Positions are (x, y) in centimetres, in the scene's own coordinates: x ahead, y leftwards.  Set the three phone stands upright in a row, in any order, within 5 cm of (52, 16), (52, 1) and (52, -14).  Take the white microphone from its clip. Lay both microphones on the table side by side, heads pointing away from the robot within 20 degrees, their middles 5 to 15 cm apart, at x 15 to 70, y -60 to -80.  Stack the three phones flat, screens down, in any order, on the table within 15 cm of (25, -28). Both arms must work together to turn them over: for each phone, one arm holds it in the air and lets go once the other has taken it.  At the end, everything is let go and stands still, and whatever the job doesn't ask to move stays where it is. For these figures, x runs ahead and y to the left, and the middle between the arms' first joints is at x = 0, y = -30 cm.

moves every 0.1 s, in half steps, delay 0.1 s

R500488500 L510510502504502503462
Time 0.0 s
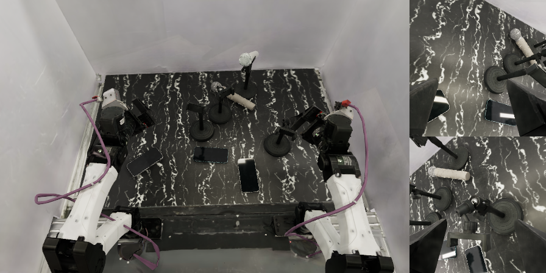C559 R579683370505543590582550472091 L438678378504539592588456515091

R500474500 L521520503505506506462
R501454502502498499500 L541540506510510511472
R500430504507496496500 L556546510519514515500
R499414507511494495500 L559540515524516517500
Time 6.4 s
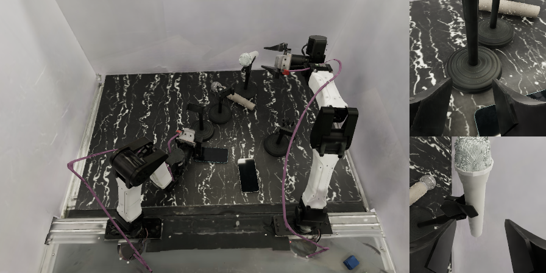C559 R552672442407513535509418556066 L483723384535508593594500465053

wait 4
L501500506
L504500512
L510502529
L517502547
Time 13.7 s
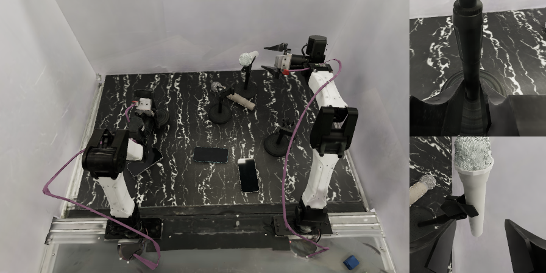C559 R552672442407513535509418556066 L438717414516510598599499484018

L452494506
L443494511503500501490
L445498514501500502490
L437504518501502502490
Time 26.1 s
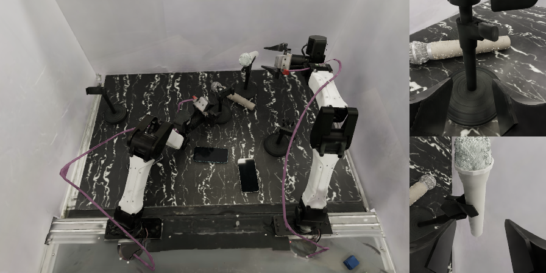C559 R552672442407513535509418556066 L509723420575497566566501425052

L524528530491496504500
L513528518491496504500
L506524513493496504500
L504520509493498504460
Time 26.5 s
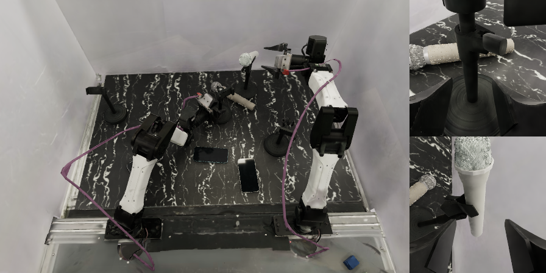C559 R552672442407513535509418556066 L511724423575499566566500425052

L504516509495498503460
L504516509495498503460
L504514509496498502485
L504514507496498502485
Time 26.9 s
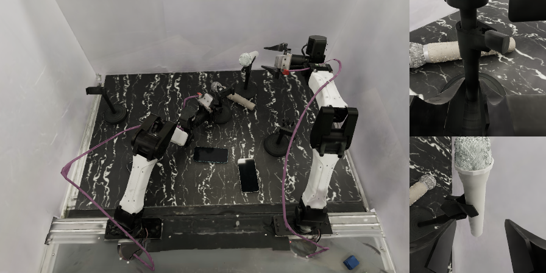C559 R552672442407513535509418556066 L512725424575499567567500425016

L503514505496500502485
L501514502
L500514500
L499506498
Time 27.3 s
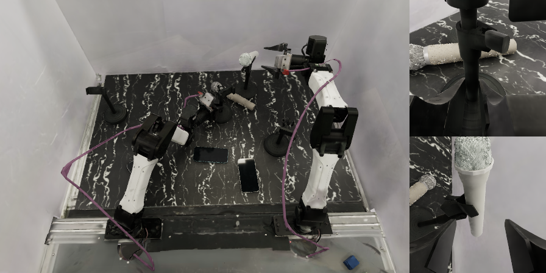C559 R552672442407513535509418556066 L512725425574499567567500426016

L498496496
L498476496
L498456496
L498448496
L498440496
L499440498
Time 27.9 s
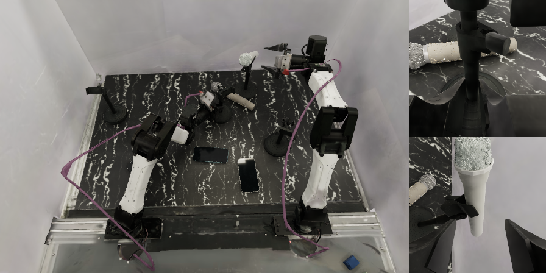C559 R552672442407513535509418556066 L512725424574503567567499426016

L499442498
L499442498506500495490
L499442498506500495490
L499440498506500495490
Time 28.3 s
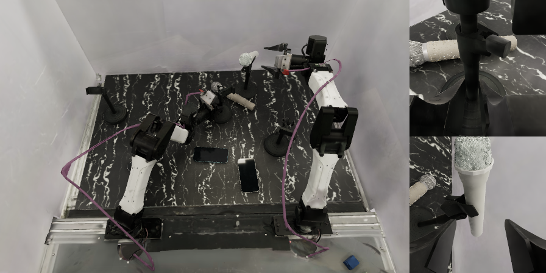C559 R552672442407513535509418556066 L512725424574505567567499426016

L499440498506500495490
L500442500508500494490
L500444500512500492490
L501446502513500491490
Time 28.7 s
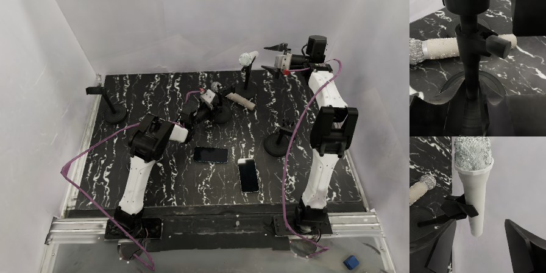C559 R552672442407513535509418556066 L512724424574509567567497426016

L504448503515500490490
L503448505516500492490
L504450507516502492490
L505450506516502492490
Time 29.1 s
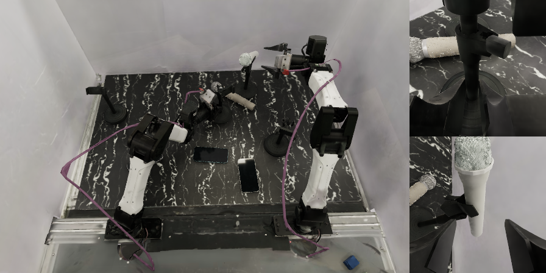C559 R552672442407513535509418556066 L511723423574509567567496426016

L504456507514500493490
L504464507513500494490
L501476506509500496490
L502488504
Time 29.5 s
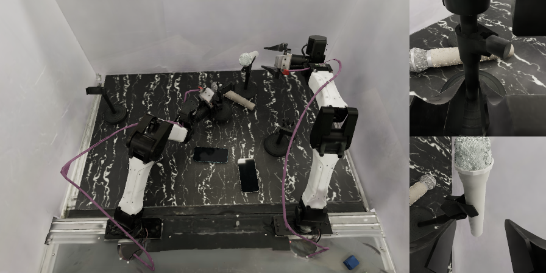C559 R552672442407513535509418556066 L512718424574503567567499426016

L502496504
hold
hold
hold
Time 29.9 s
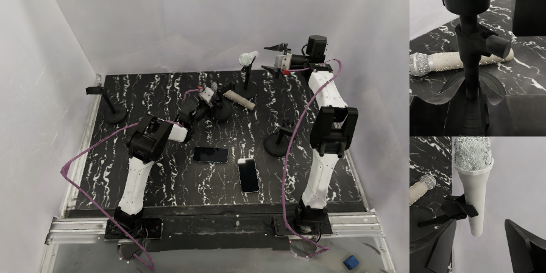C559 R552672442407513535509418556066 L512717424574501567567499426016

L499502503
L499502503
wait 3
L501504502
L500506500
L500508500
L500508500
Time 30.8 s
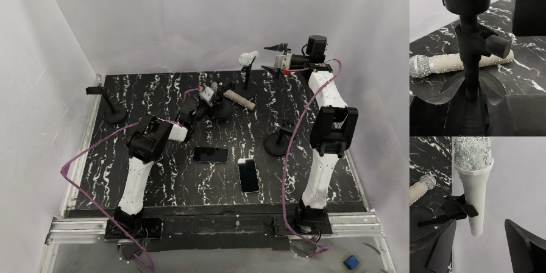C559 R552672442407513535509418556066 L512717425574501567567499426016

L500508500
L484508499
L469508500
L442510500498498501490
L416510497498496501490
L401510493498494501490
L398498493500494500490
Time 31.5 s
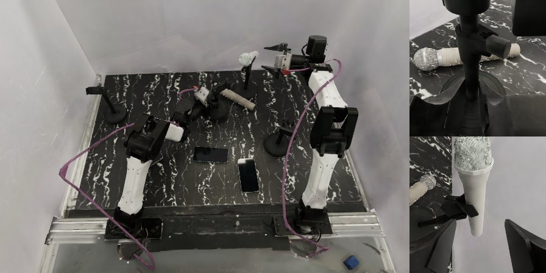C559 R552672442407513535509418556066 L502720426572504569569498428016

L406484491
L412478485508500498490
L440480483508504498490
L437486482506504499490
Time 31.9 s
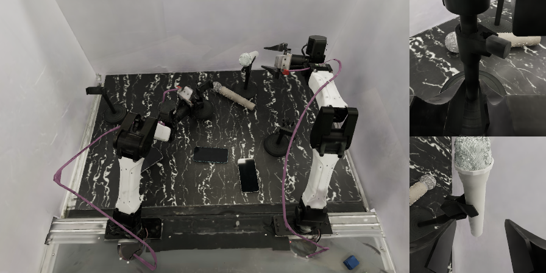C559 R552672442407513535509418556066 L487719427568503573573498432016

L433494482504504500490
L420500479503502501490
L437500477
L428500482
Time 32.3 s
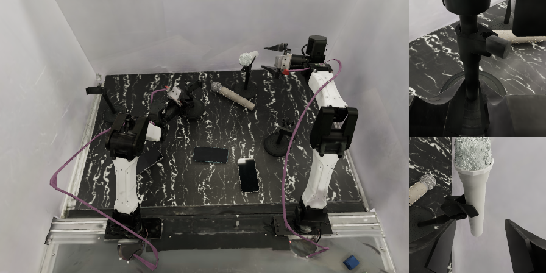C559 R552672442407513535509418556066 L475718427567502574574498433016

L430498481503502501490
L423500480500502500490
L442504477
L434506479500500500490
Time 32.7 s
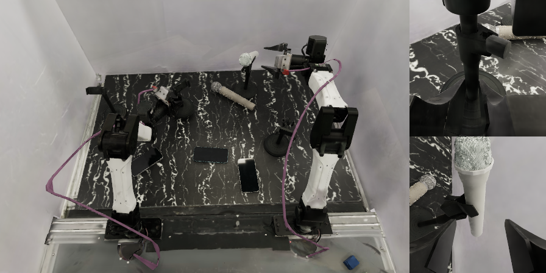C559 R552672442407513535509418556066 L463717428566501575575499434016

L431508478
L422510478498502501490
L442510477
L436510478496500502490
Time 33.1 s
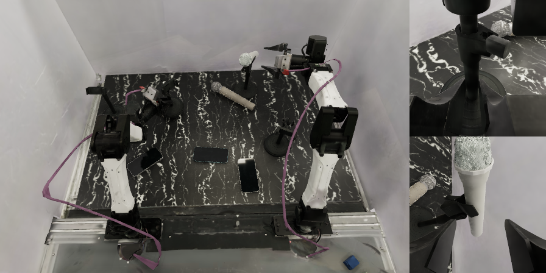C559 R552672442407513535509418556066 L451717428564500577577500436016

L436512478
L429512477496502500490
L446514477
L437516482
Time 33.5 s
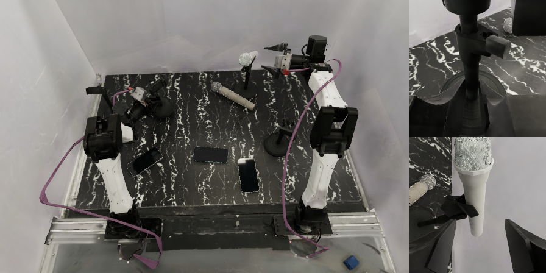C559 R552672442407513535509418556066 L439716428562500578578500438016

L441516485496502500490
L444518486
L457518490496504500490
L464530491
